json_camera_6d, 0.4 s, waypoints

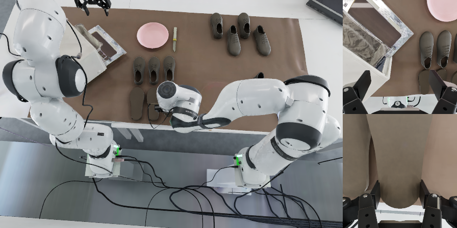R -12 -13 1097, 1 22 97, 100 -2 0, 56. L -342 -463 964, 3 41 91, 100 5 -5, 88. Camera 1085, 0 -33 -94
{"right": {"position": [-0.012, -0.013, 1.097], "rotation": [-0.023, -0.974, 0.224, 1.000, -0.024, -0.004], "gripper": 0.056}, "left": {"position": [-0.342, -0.463, 0.964], "rotation": [0.068, -0.913, 0.403, 0.997, 0.050, -0.055], "gripper": 0.088}}

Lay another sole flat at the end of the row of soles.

{"right": {"position": [-0.008, -0.003, 1.122], "rotation": [-0.013, -0.978, 0.207, 1.000, -0.012, 0.005], "gripper": 0.017}, "left": {"position": [-0.342, -0.463, 0.964], "rotation": [0.068, -0.913, 0.403, 0.997, 0.050, -0.055], "gripper": 0.088}}
